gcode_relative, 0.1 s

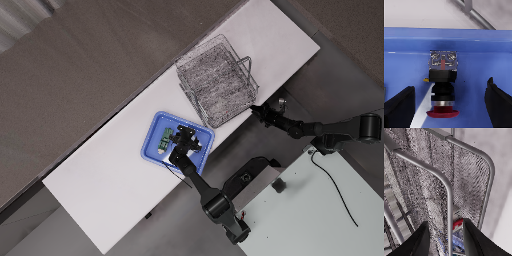R 345 -133 122, 85 18 -50, -52 10 -85, 31. L 458 180 66, 21 -43 -88, -89 -46 1, 67. Camera 347 258 1288, 11 -10 -99, -67 -75 0

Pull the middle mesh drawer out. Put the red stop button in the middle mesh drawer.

T1 G91 G1 X4.2 Y-0.9 Z-2.2 A0.0 B0.0 C0.0 S31.0
T2 G91 G1 X1.3 Y-2.8 Z-8.9 A0.1 B0.1 C0.0 S66.0
